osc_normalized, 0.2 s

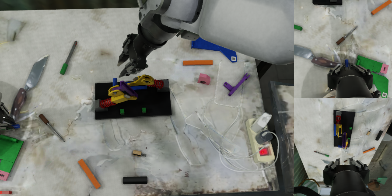R 484 46 253, -3 47 -88, -99 -11 -2, 32. L 409 413 20, -4 -16 -99, -100 0 4, 12. Camera 119 -7 996, 35 -2 -94, -5 -100 0

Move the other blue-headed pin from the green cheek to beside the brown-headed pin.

[0.000, 0.000, 0.000, 0.000, 0.000, 0.000, 0.28, -0.015, -0.086, 0.149, -0.011, -0.012, -0.033, 1.00]
